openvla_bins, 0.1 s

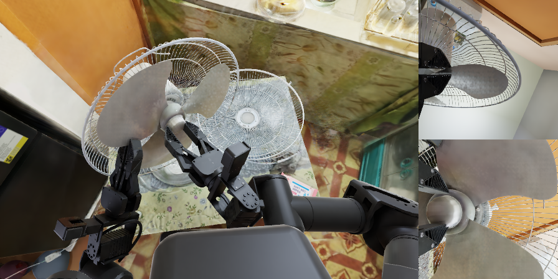R -77 -28 573, -60 -68 42, 76 -34 55, 44. L -174 10 521, 24 -97 -9, 80 25 -54, 10. Camera 898, 0 -35 -94

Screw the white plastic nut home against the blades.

128 128 128 104 99 146 76 129 128 127 129 128 129 0
